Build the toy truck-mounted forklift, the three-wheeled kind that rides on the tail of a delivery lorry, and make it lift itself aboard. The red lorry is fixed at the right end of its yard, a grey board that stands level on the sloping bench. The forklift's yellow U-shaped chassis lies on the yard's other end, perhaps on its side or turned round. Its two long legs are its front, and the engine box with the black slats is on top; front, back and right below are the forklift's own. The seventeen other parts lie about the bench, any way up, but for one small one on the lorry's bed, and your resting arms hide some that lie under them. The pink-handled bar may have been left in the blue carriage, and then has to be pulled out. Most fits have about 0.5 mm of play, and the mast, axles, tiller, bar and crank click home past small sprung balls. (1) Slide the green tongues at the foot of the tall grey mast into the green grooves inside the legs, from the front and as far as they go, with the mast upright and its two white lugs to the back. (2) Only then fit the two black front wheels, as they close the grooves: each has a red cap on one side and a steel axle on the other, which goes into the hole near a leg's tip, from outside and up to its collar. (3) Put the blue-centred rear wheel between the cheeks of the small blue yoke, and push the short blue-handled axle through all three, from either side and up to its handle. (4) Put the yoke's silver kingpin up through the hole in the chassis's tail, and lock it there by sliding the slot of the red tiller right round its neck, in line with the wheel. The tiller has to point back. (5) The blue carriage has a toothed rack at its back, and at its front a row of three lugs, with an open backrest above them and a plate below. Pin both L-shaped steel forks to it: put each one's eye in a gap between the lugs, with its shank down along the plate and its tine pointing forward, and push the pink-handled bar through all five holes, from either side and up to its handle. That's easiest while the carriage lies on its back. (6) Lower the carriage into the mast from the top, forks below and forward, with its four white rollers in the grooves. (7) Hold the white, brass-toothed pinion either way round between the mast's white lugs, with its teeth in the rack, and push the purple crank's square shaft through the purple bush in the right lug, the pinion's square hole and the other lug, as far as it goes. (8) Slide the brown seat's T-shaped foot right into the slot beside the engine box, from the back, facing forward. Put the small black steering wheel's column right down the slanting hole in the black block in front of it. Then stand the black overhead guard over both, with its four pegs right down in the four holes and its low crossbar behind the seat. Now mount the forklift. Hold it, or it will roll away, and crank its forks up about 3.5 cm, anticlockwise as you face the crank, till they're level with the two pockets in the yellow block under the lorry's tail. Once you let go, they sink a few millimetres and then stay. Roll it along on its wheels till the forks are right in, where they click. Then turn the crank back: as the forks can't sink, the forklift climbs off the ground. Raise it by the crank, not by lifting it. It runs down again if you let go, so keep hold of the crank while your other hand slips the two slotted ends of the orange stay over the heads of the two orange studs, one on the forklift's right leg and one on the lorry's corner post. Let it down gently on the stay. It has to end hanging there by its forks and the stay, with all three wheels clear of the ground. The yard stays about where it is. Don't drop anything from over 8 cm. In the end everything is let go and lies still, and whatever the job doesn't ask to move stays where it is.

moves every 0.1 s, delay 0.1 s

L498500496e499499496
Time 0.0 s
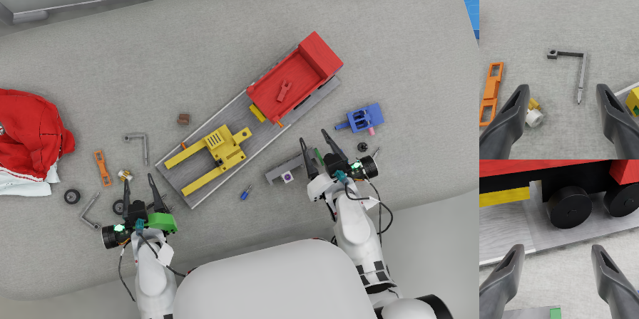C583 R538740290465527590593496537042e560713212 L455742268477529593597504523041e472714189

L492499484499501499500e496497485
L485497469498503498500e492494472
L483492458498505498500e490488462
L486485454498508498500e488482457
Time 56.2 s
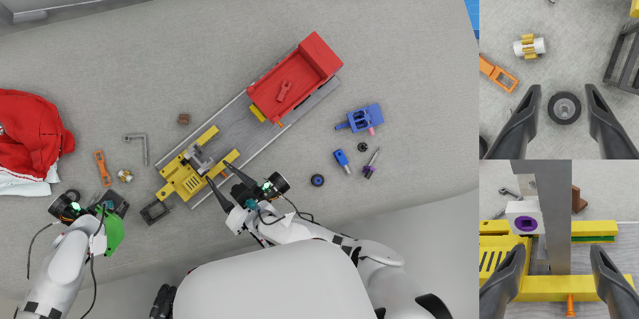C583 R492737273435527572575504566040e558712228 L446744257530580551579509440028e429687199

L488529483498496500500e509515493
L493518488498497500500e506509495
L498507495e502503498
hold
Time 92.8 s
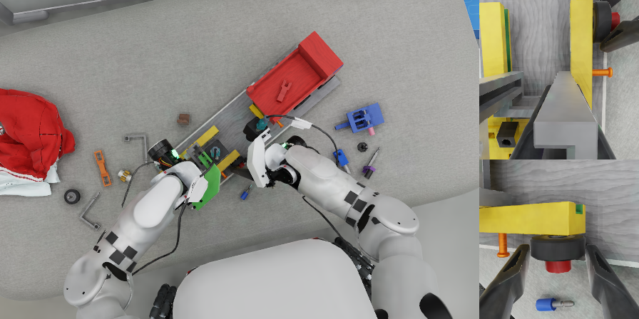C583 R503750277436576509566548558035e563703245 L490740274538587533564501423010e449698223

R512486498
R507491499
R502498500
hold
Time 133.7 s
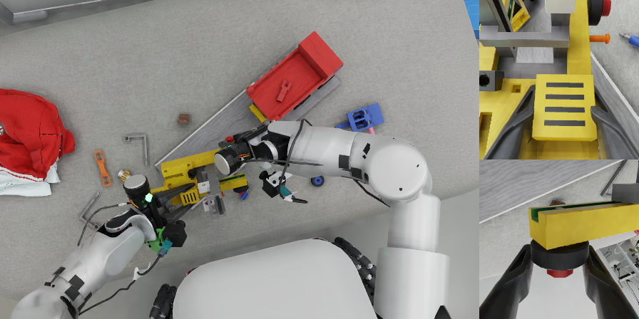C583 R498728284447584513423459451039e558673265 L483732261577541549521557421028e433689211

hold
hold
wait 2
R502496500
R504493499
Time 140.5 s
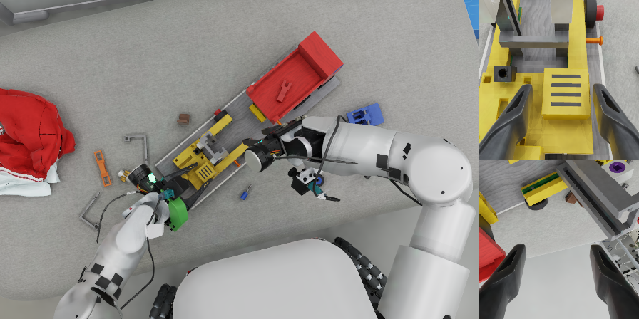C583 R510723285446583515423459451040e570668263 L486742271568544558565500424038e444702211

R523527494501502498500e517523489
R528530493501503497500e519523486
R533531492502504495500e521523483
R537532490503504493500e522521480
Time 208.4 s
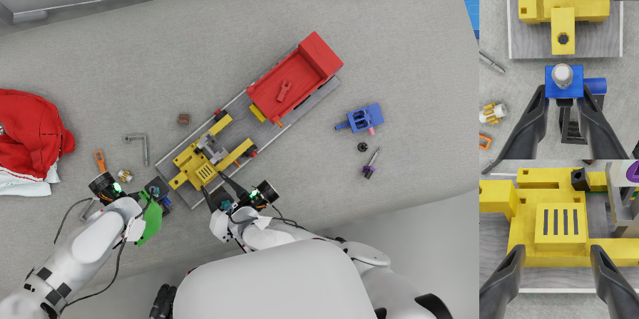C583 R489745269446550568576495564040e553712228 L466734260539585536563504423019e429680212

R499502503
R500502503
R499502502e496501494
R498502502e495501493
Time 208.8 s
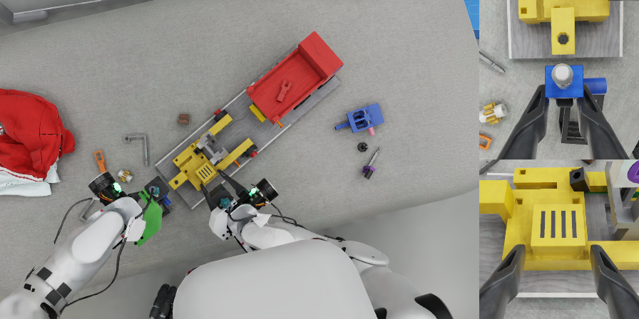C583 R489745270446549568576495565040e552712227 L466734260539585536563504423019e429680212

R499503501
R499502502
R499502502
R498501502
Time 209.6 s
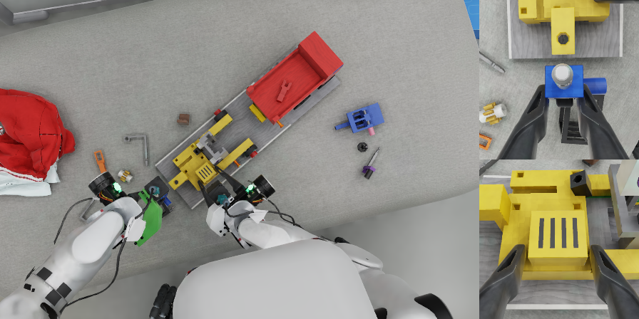C583 R488747271446550568576495564040e549712227 L466734260539585536563504423019e429680212

R498501502
R499501502
R499501502
R499501502
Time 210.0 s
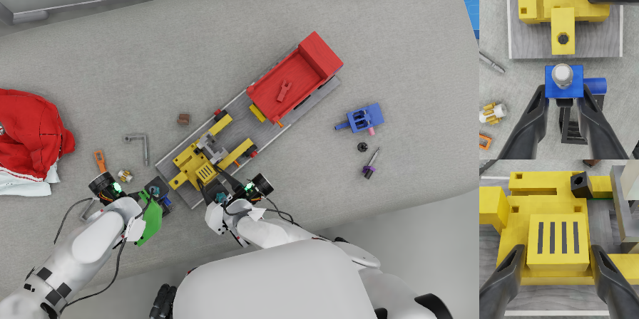C583 R487747272446550568576495564040e548712227 L466734260539585536563504423019e429680212

R498501502
R498502503
R499501502
R499501502
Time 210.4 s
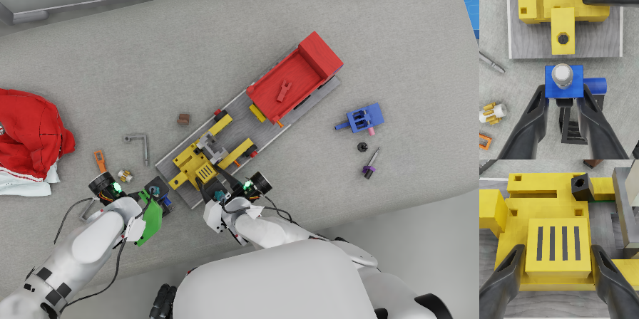C583 R487748273446550568576495564040e547711228 L466734260539585536563504423019e429680212

R499501502
R499501502
hold
hold
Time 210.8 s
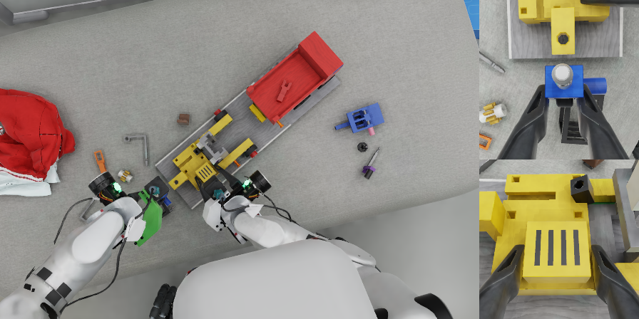C583 R486748274446550568576495564040e546711228 L466734260539585536563504423019e429680212

hold
hold
R500500500501500501460
R500500500501500501460
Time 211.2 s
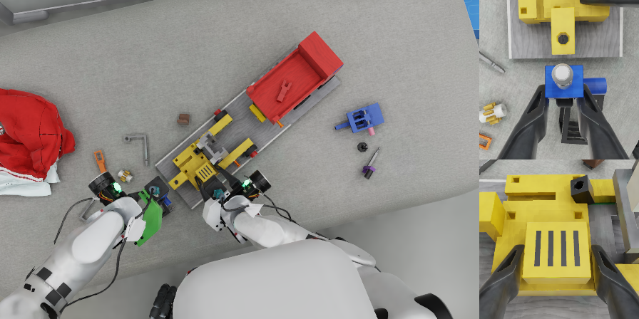C583 R486748274446549568576495564035e546711228 L466734260539585536563504423019e429680212

R500501499500500500471
R500500499500500500471
R500500499500500500471
hold
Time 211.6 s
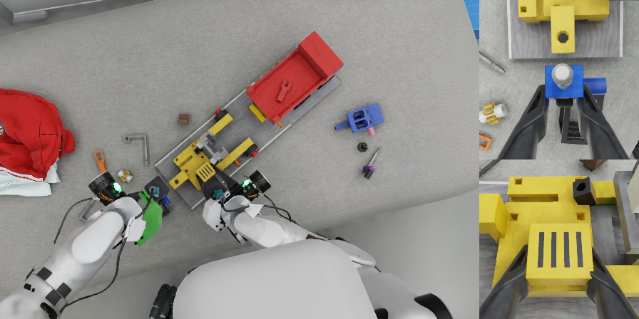C583 R486748274446549568576495564030e547711228 L466734260539585536563504423019e429680212

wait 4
R501496501496500504490
R501492503493500508490
R503491504493500508490
R502491503492500508490
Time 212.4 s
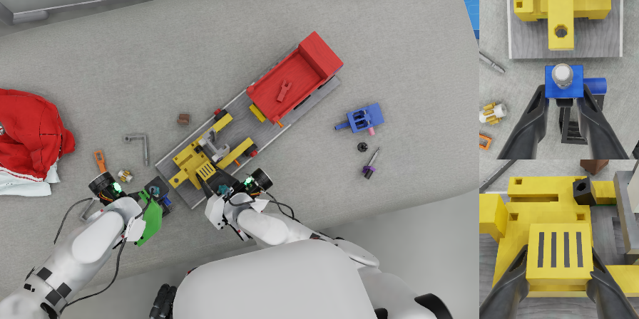C583 R486745274441549564576507564030e548711228 L466734260539585536563504423019e429680212

R502491504492500509490
R502491504493500509490
R501495502496500505490
Re504499505
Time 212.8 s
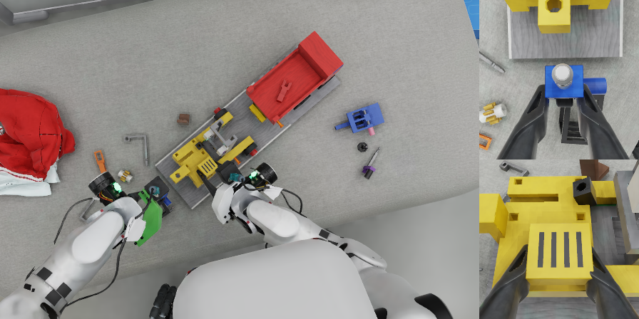C583 R487742275436548560575521563030e551712228 L466734260539585536563504423019e429680212

Re503499505
hold
hold
hold
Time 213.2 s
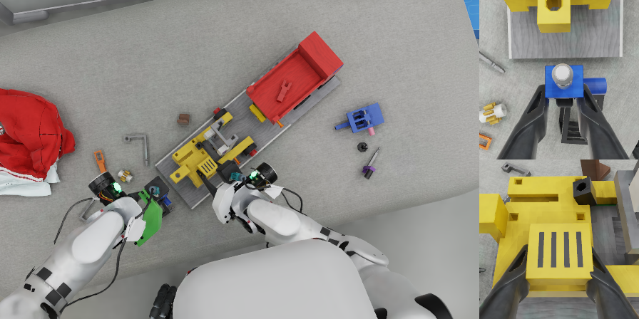C583 R487742275436548560575522563030e551711229 L466734260539585536563504423019e428679211

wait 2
L496496495e497494496
L490489483499501500490e491482487
L486484474498499499490e488474480
L489486478499498498490e491479481
L495493491e497491491
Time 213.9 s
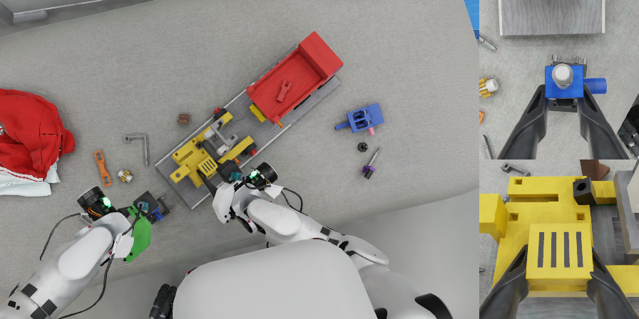C583 R487742275436548560575522563030e551711230 L462729252540585535564502423019e425673206

L499499498
hold
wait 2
L500502502e501501502
L500508508e503505509
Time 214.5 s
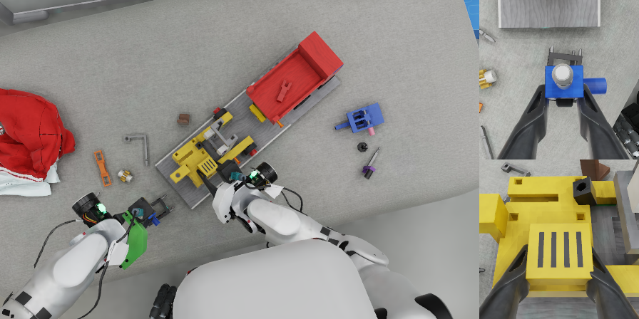C583 R487742275436548560575522563030e551711230 L462729252540585535564502423019e425672206

L501515516499500499490e506510518
L503520521e509513524
L505522525e513514528
L507523527500501501490e516514529
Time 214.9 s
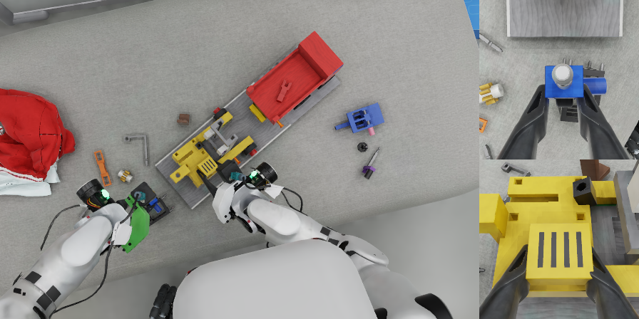C583 R487742275436548560575522563030e551711230 L462737260540585535565500424019e429676214

L508520526501501502490e518513527
L509516523502501502490e517511523
L508512519502502502490e515508518
L506507512e510505511
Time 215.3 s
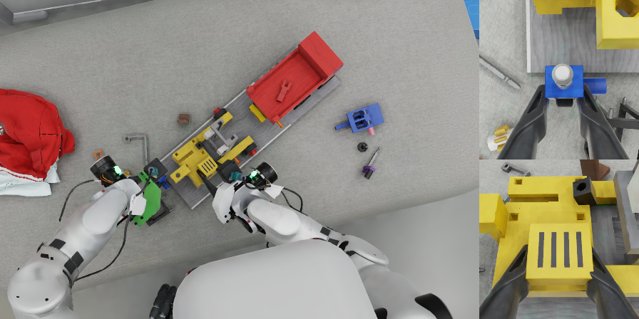C583 R487742275436548560575522563030e551711230 L465744270538585536563504423019e434681223

L503502505e504502504
hold
hold
hold
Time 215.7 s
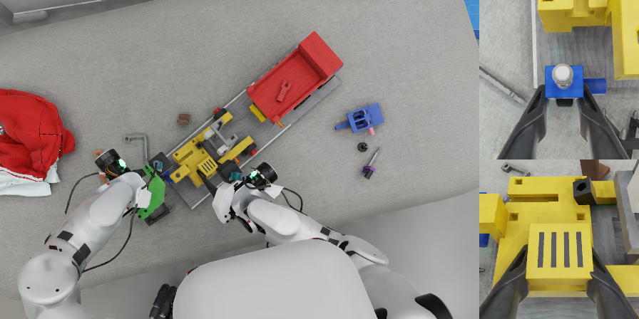C583 R487742275436548560575522563030e551711230 L466745271538585536563505422019e436682225

hold
L507504495e501503499
L518511487e503508498
L521513484e503509498
L511507491e502505499
L502502497
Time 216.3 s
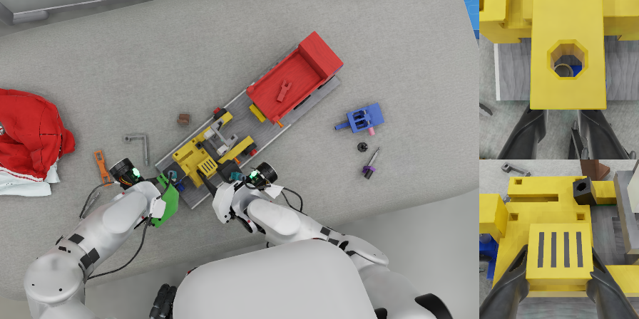C583 R487742275436548560575522563030e551711230 L472748267538585536563504422019e437684224

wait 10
L500499501
L500498501500500498490
L500497502
L499497502
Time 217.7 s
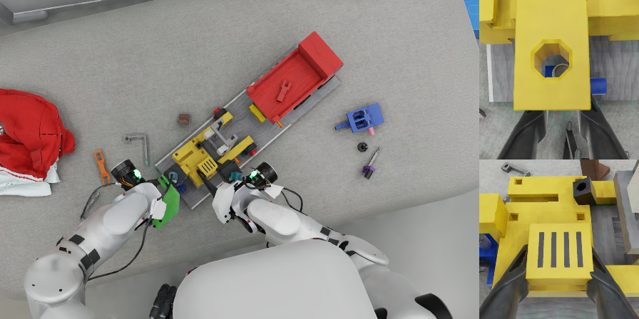C583 R487742275436548560575522563030e551711230 L472748267540585536563503422019e437685224

L500496502
L500497501
L500497501
L500496502
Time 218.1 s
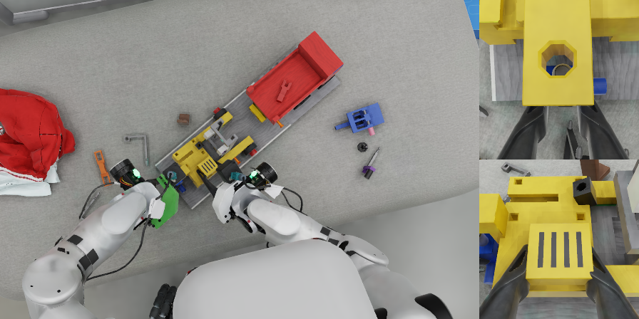C583 R487742275436548560575522563030e551711230 L472747267540584536563503422019e437684224

L500496502
L501497502
L501497502
L501496502
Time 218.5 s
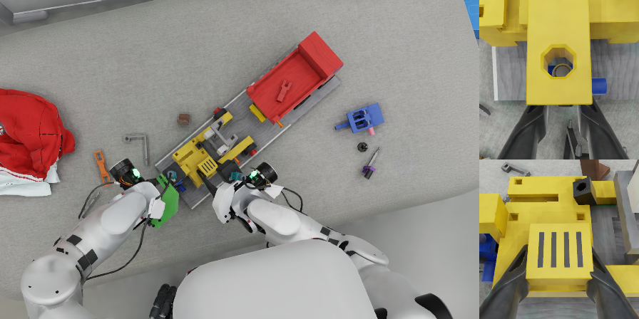C583 R487742275436548560575522563030e551711230 L472746267540584536563503422019e436683224

L500496502
L500496502
L500496501
L501496502
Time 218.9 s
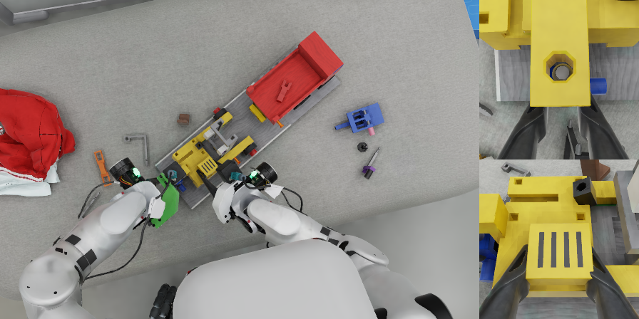C583 R487742275435548560574522563030e551711230 L472745267540585536563503422019e436683224

L501496502
L501496502
L501496502
L501496502
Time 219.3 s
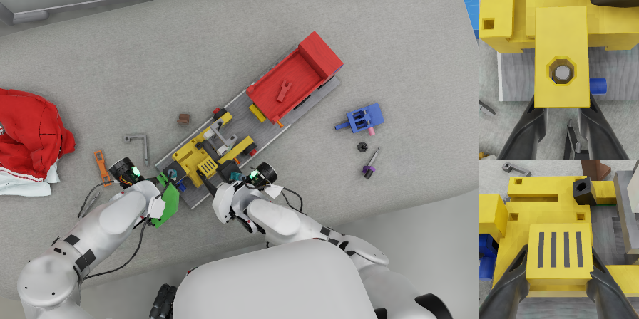C583 R487742275436548560574522563030e551711230 L473744267540585536563503422019e436682224

L501495501
L501496501
L501497501
L501496502
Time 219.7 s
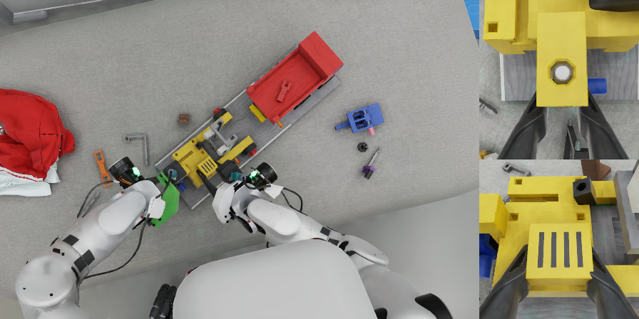C583 R487742275435548559574522563030e551711230 L473743267539585536563503422019e436682224

L500500500
L500500500500500500490
hold
hold
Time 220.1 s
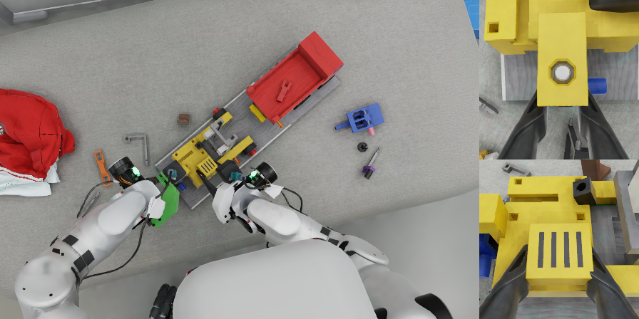C583 R487742275435548560574522563030e551711230 L473743268539585536563503423019e435682224

hold
L500499500499498500490
L500499501499496501490
L500498501
L501497501
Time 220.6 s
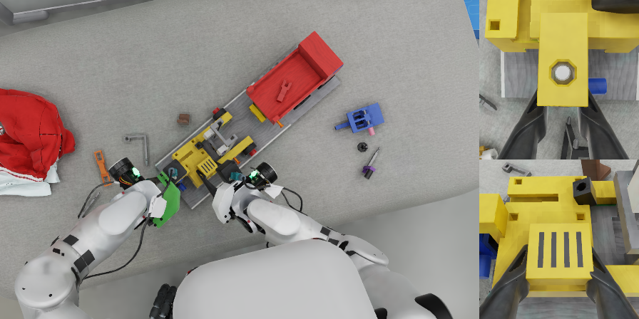C583 R487742275435548560574522563030e551711230 L473743267538585536566503425019e435682224

L501496502
L501497501
L500497501
L500497501
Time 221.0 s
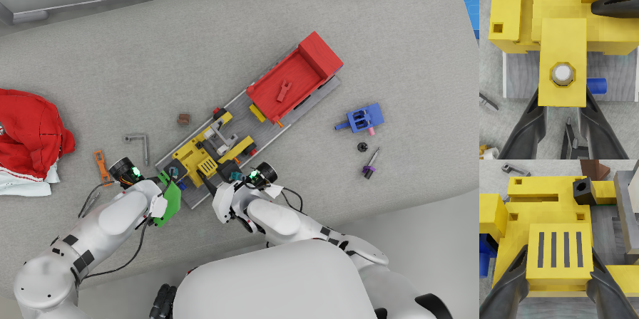C583 R487742275436548560575522563030e551711230 L473742268537585536566503425019e435681224

L500497501
L501497501
L501496501
L501496501
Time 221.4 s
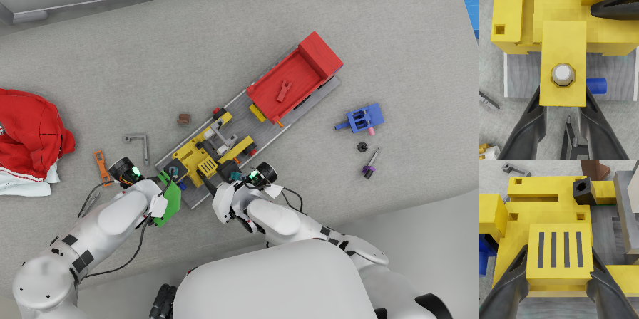C583 R487742275435548560574522563030e551711230 L473741268537586536566503425019e435681224

L500500500
hold
hold
hold
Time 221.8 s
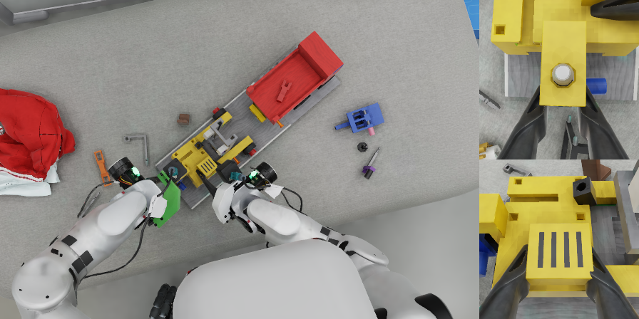C583 R487742275435548560574522563030e551711230 L473741268537585536566503425019e435681224

hold
R501502500501500498490 L500502500501500499490
R500503499502500496490 L499505500502500498490
R499504499503500496490 L499506500502500497490
R499503500502500497490 L499505500502499498490
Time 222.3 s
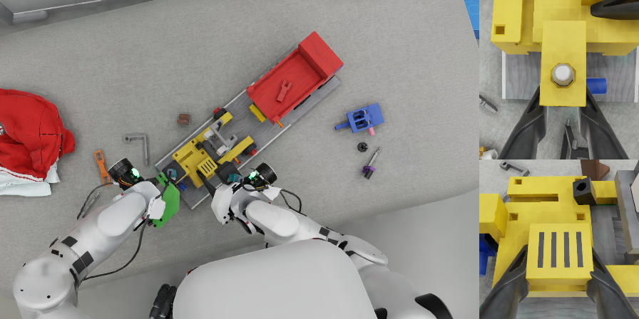C583 R487742275437548561575518563030e551711230 L473742267539584538566503425019e435682223

R499503500502500498490 L499504500502499498490
R499503500502500497490 L499504500502500498490
R500503499502500497490 L499504500502500498490
R500502499502500498490 L499503500502500498490
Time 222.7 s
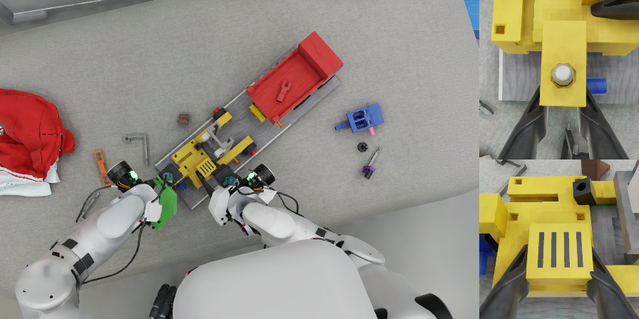C583 R486744275439549562576514564030e550711230 L472744267542581540566503425019e435683223

R499502500502500498490 L499503500502500498490
Re500498506 L499502501
R500502500501500498490e501498506 L499502501501500499490
L500502500501500498490
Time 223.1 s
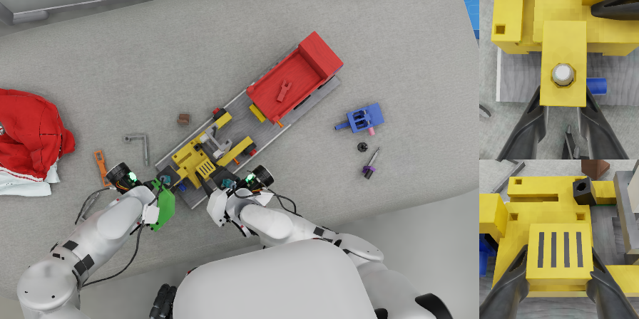C583 R486744275440549563576511564030e550711231 L472745267544579542566503425019e435684222

R500502500501500498490 L500502500502500498490
R500502500502500498490 L499503501
R500502500 L499503501501500499490
R500502500501500498490 L499502500502499499490
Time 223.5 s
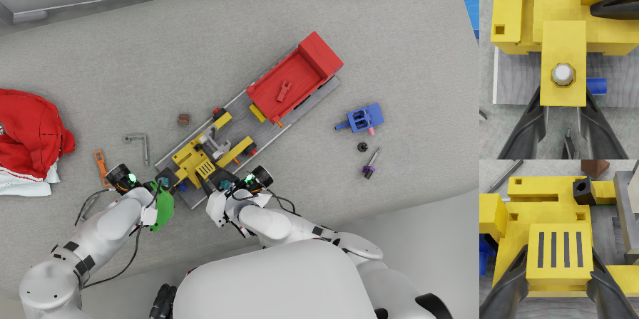C583 R486745275441549564576508564030e549711231 L472747267546577543566502425019e436685222

R499502500502500498490 L499503500502499499490
R499502500502500498490 L499503500501500498490
R500502500501501498490 L499502501501500498490
L500502501
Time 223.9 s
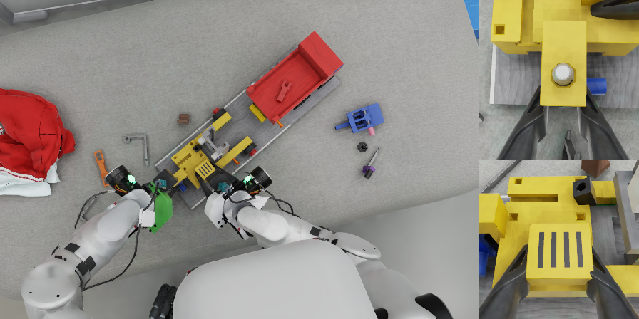C583 R486746274442549565576505565030e549711231 L472748267548575545566502425019e436686221

hold
hold
hold
hold
L499500500501500500524
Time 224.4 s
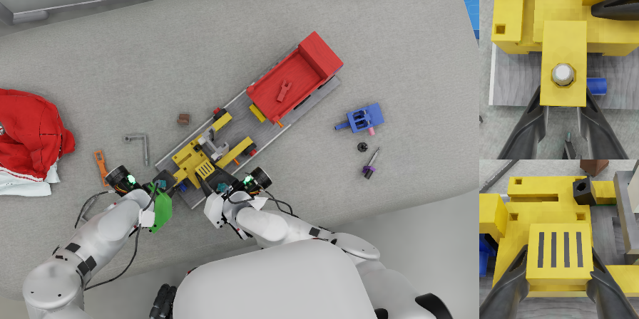C583 R486746274443549565577504564030e548711231 L472748267548575545566502425019e436686221

L499500500501500500524
L499500500500500500518
hold
hold
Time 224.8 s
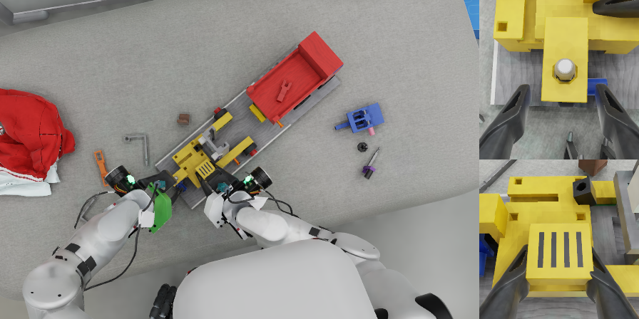C583 R486746275443550566577503564030e548711231 L472748267548575546566503425041e436686221

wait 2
R499501499501499499490 L499498499
L498496498
R499501499502500499490 L498496498
L498497499
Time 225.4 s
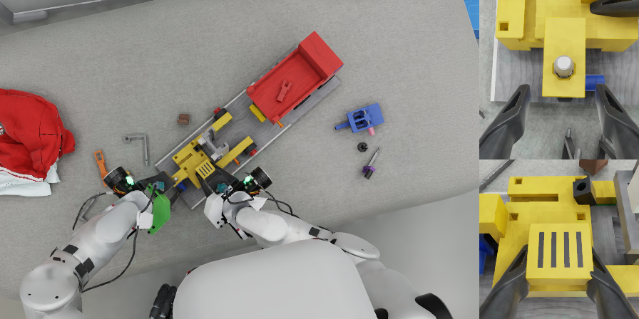C583 R486746274443550566577502564030e548711231 L471747266549575545566502425041e435686221

L498497499
R500500500 L498497499
L498497499
R500501500 L498497499
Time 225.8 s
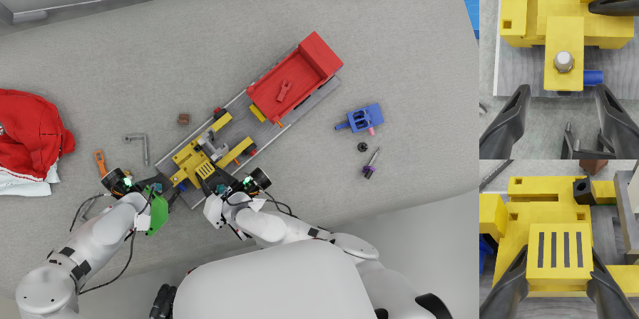C583 R486747274444549566577501564030e548711231 L471746266549575545566502425041e434685220

L498497499
L498497499
L498498499
L498498499
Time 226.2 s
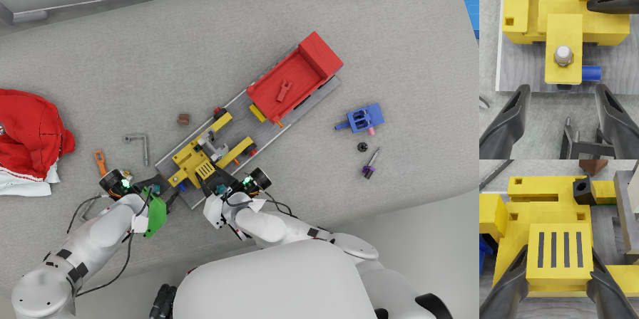C583 R486747274444549567577501564030e548711231 L470745265549575545566502425041e433684219

R500501500500500499490 L499497499
L499497500
L498497500
L498497499
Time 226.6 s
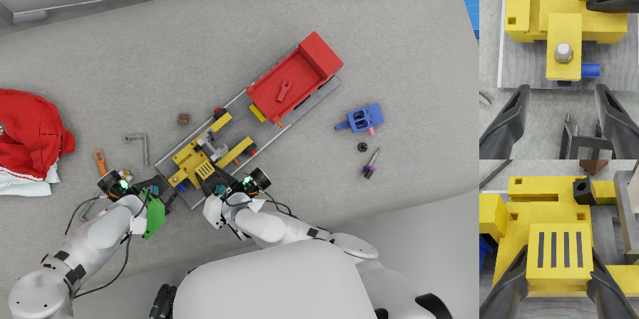C583 R486747274444549567577500564030e548711231 L469744265549575546566502425041e433683218

L498498499
L499498499
hold
hold
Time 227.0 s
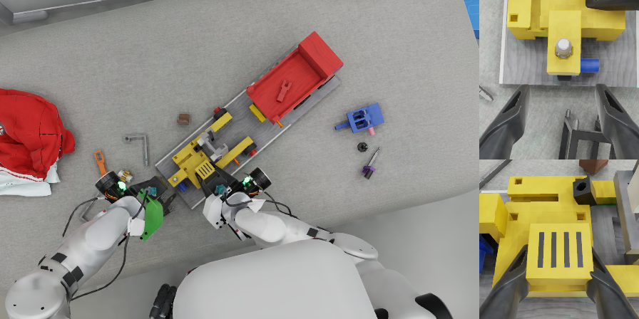C583 R486747274444549567577500564030e548711231 L469743264549575545566502425041e432683218

hold
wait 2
R500500500501500500514
R500500500501500500511
R500500500500500500509
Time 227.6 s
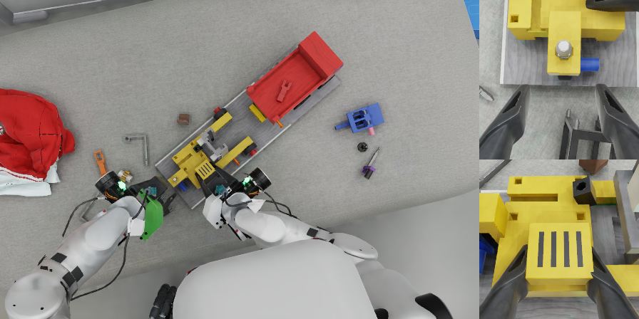C583 R486747274444549567577500564039e548711231 L469743264549575546566503425041e432683218

hold
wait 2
R501496498
R502493496
R506490494
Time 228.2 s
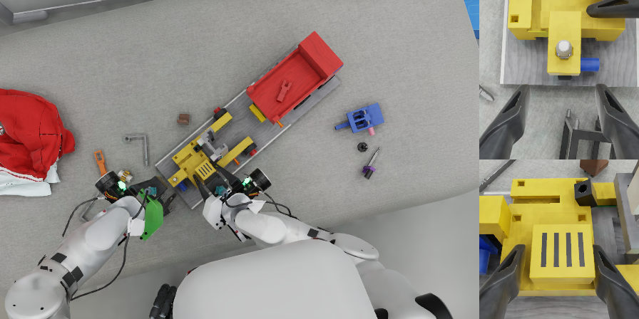C583 R486746274444549567577500564040e549711231 L469743264549575546566503425041e432683218

R508486492
R506492495
R502499498
hold
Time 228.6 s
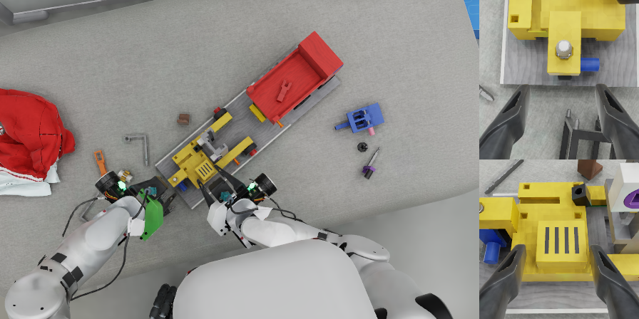C583 R488742272444549567577500564040e553711230 L469743264549575546566503425041e432683218

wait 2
R502497499e502500499
R504492498e506501497
R505491499e506501496
R503495500e503501498
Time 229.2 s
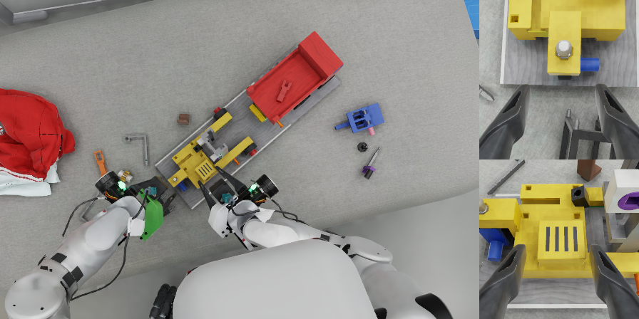C583 R489739271444549567577500564040e554712229 L469743264549575546566503425041e432683218

hold
hold
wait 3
R500498500e500500500
R498490500e500500501
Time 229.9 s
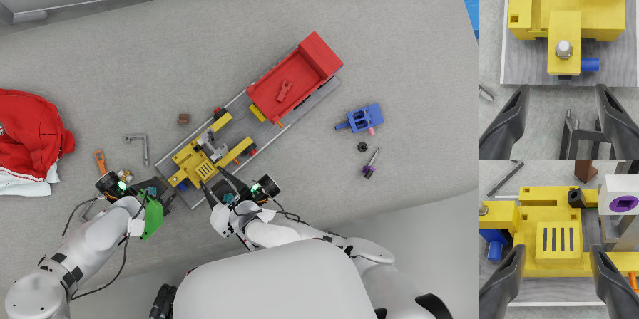C583 R489739271444549567577500564040e555712229 L469743264549575546566503425041e432683218

R496480500500499500500e499500501
R496472501e499500501
R497467501e499500502
R499466501e498499502
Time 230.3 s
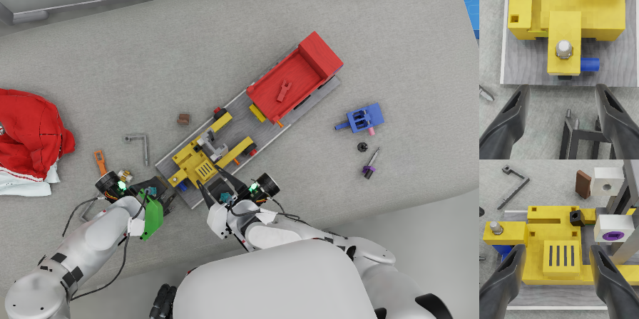C583 R488730271444550566576499565040e555712229 L469743264549575546566503425041e432683218

R502469501e499500501
R503475500e499500501
R502485500500501501500e499500501
R500494500e499500501
